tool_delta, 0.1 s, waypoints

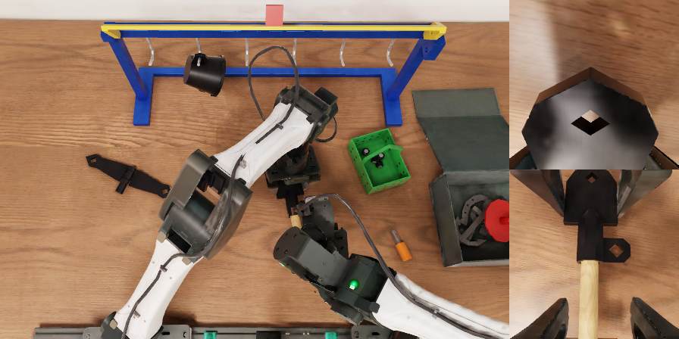R 102 795 162, -12 79 61, 98 0 19, 41. L 75 854 269, 0 97 -24, 98 4 19, 58. Camera 898, 0 94 34, 100 0 0

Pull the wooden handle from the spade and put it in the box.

R491495512499500500501 L498500500500500501459
